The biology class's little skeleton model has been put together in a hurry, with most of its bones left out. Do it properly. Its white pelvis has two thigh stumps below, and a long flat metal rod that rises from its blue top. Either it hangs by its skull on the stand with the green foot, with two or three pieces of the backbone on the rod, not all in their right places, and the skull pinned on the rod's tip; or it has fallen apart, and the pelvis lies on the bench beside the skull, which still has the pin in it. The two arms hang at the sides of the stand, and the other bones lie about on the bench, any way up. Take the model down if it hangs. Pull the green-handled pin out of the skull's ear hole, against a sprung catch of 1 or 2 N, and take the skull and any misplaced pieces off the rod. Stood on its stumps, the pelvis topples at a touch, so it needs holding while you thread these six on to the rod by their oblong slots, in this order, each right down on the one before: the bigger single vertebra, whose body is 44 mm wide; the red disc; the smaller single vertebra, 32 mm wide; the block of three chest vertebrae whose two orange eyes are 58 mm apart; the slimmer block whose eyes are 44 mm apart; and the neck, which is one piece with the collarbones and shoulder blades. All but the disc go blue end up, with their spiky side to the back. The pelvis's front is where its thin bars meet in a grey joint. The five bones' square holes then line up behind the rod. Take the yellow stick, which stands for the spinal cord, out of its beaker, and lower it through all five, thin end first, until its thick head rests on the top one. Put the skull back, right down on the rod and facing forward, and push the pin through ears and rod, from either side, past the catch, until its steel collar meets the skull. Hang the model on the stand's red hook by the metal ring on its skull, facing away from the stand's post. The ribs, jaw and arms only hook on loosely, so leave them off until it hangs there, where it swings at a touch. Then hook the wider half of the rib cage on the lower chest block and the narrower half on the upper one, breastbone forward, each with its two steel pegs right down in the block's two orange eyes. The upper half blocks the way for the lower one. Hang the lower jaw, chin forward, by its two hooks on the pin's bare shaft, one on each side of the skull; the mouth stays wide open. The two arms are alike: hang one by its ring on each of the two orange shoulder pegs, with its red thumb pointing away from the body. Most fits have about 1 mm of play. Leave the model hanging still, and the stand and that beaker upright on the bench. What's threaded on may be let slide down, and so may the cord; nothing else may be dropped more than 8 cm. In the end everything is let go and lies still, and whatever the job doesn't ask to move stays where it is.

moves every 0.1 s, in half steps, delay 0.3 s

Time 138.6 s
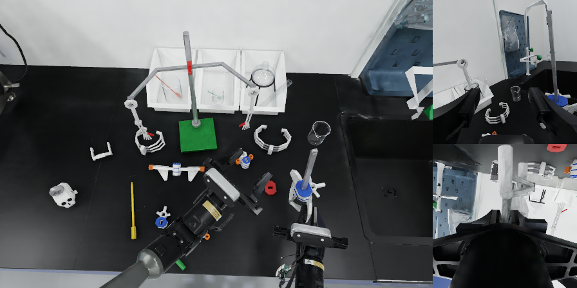C563 R560675298526524593404518522008 L525651317571495570570513430066

R523510492493506474492 L526576498483498507500
R517512493492504476492 L527572496485498508500
R514514494492504477492 L527570496486498506500
R512516495491502479492 L525566495487498507500
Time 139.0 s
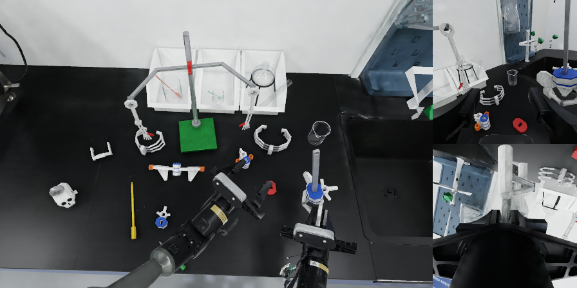C563 R566674296537522590409529530008 L528667318570508571570508429066

R504518497492498485492 L526566493487498507500
R496520500492496489492 L526566493486500509500
R492520503493494492492 L526564493487500507500
R489520503493492492492 L519536494493500505500
